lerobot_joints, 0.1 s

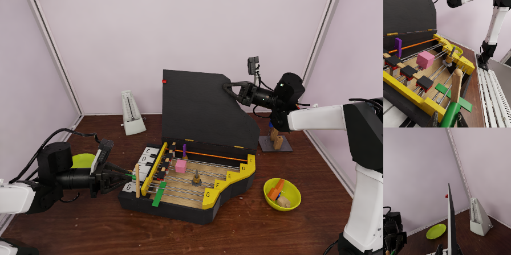R joints 16 109 72 57 -55 37, 440 -128 321, 28 94 19, 92 -21 -34, 12. L joints -19 69 17 34 62 -4, 208 173 159, 13 -98 -14, -92 -18 34, 20. Camera -163 -8 630, 78 -1 -62, -2 -100 -1
{"right_j1.pos": 16.5, "right_j2.pos": 109.5, "right_j3.pos": 72.2, "right_j4.pos": 57.4, "right_j5.pos": -55.4, "right_j6.pos": 36.8, "right_grip.pos": 13, "left_j1.pos": -19.3, "left_j2.pos": 69.0, "left_j3.pos": 17.3, "left_j4.pos": 34.1, "left_j5.pos": 62.1, "left_j6.pos": -4.1, "left_grip.pos": 21}

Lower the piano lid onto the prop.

{"right_j1.pos": 17.2, "right_j2.pos": 106.7, "right_j3.pos": 71.4, "right_j4.pos": 52.5, "right_j5.pos": -56.3, "right_j6.pos": 30.7, "right_grip.pos": 12, "left_j1.pos": -19.3, "left_j2.pos": 69.0, "left_j3.pos": 17.2, "left_j4.pos": 34.4, "left_j5.pos": 62.0, "left_j6.pos": -4.2, "left_grip.pos": 15}
